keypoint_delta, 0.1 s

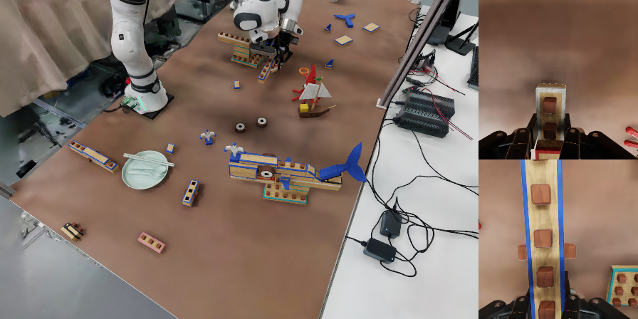R 161 790 1152, 19 95 23, -88 7 46, 32. L 184 860 1193, -24 81 -53, 90 -2 -43, 32. Camera 901, -1 82 57, 100 1 0

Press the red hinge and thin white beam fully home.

R485506488481494532537490503 L496509502457487500514485473
